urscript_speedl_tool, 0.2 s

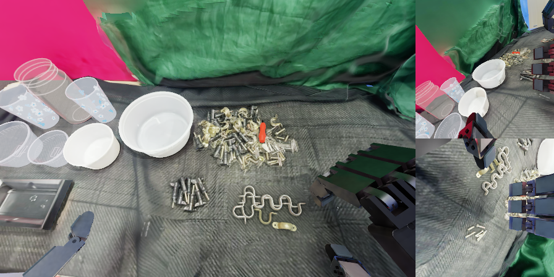R 188 312 11, 4 99 13, -17 14 -98, 57, tips -111 -59 135, -118 -124 136, -95 -144 136, -70 -162 128. L -303 249 30, 3 35 94, 100 -2 -3, 114, tips -111 41 144, -161 175 129, -136 197 130, -110 216 121. Camera 418, -4 87 49, 100 5 0

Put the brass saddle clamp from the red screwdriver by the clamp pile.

halt
